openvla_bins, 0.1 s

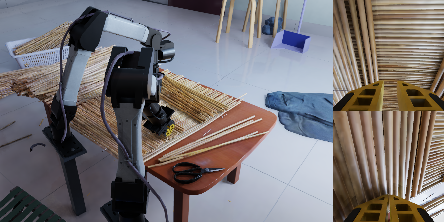R 6 71 1090, 38 55 74, 62 -75 23, 0. L -64 -63 1240, -2 88 48, 71 -32 62, 14. Camera 671, 0 -85 -53

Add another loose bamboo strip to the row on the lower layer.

128 128 128 128 128 128 0 132 126 130 132 130 125 35
